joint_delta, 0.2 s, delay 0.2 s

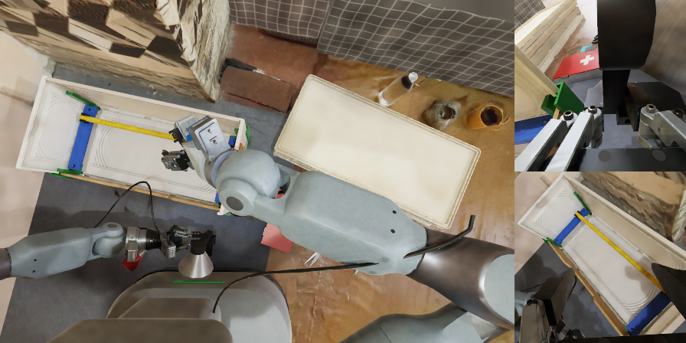R joints -151 -32 112 125 126 -30 29, 429 -9 487, 35 57 -74, 58 -76 -31, 81. L joints 26 -42 85 -85 2 -37 -9, 161 -7 152, -3 -94 -33, -92 16 -37, 20. Camera 303 -199 1137, 9 2 -100, 0 -100 -2

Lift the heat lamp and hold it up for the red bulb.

R542501420498324457321499 L477515473513678432419480
